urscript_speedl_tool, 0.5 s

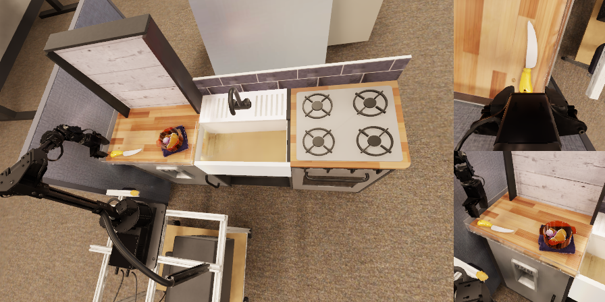R -655 624 294, 7 100 0, 13 -1 -99, 43. Camera 700, -26 90 34, 96 28 0

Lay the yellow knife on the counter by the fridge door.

speedl(in_tool([0.014, 0.020, -0.099, 0.07, -0.14, 0.00]), a=5)
rq_move(0)
